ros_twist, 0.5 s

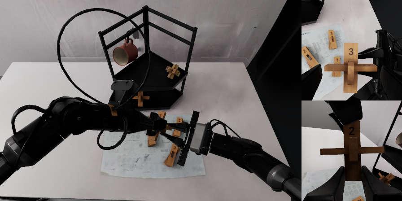R 233 -38 233, 38 91 -14, 90 -34 26, 24. L 234 13 289, 33 -65 -69, -42 -75 50, 86. Camera 10 2 715, 57 2 -82, 2 -100 -1

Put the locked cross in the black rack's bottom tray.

right_twist: {linear: {x: 0.000, y: 0.000, z: -0.001}, angular: {x: 0.00, y: 0.00, z: 0.00}}
right_gripper: {position: 0.011}
left_twist: {linear: {x: 0.003, y: -0.001, z: -0.003}, angular: {x: 0.07, y: -0.05, z: 0.05}}
left_gripper: {position: 0.000}
